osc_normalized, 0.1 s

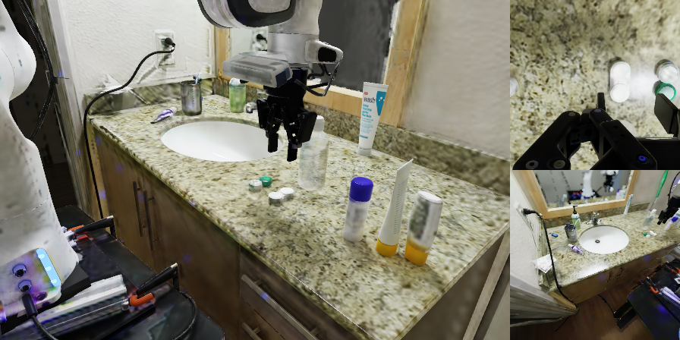R 424 -192 110, -1 -1 -100, 15 99 -1, 52. Camera -92 -580 377, 67 60 -43, 67 -74 2

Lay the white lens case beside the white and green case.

[0.000, -0.001, 0.002, -0.001, -0.003, 0.004, -0.19]
